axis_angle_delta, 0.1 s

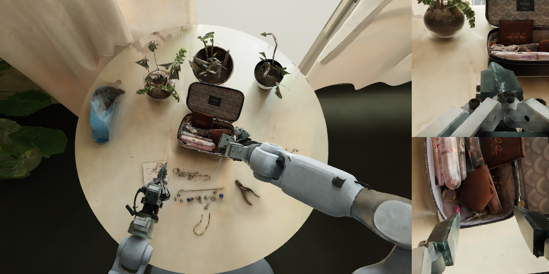R 526 31 95, 33 34 -88, 95 -9 31, 57. L 416 225 98, 95 -12 -27, -13 -99 -1, 0. Camera 269 71 1353, 20 3 -98, 15 -99 0

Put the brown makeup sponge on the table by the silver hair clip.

right position: 0.0 1.1 -0.9; rotation: -0.64 0.65 0.41 0.4; gripper: 5.8
left position: 0.0 0.0 0.0; rotation: 0.98 -0.21 0.04 0.1
